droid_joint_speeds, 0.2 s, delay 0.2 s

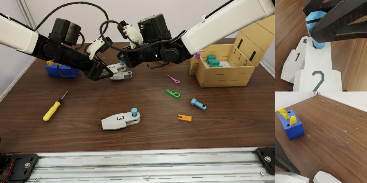R joints 55 118 75 20 4 6, 352 71 132, 60 70 -40, 74 -67 -6, 20. L joints -31 93 47 4 22 19, 323 131 88, 38 -67 -63, -87 -50 0, 49. Camera -215 10 454, 75 1 -66, -1 -100 -3

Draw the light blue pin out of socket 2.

[0.00, -0.13, 0.10, -0.28, 0.03, -0.04, 0.82, 0.00, 0.00, 0.00, 0.00, 0.00, 0.00, 0.94]
